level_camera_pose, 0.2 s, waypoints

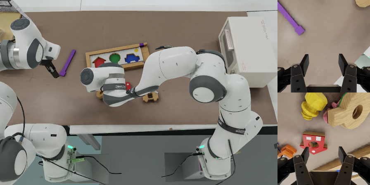R -126 1137 563, 26 91 32, -83 4 56, 65. L -424 995 568, 1 100 -1, 58 -2 -82, 61. Camera 1200, 0 91 42, 100 0 0
R468784391526591532417504556065 L394749392501600499558498418061

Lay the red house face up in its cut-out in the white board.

R472782388531588536421503561065 L392748391500600500559500419060
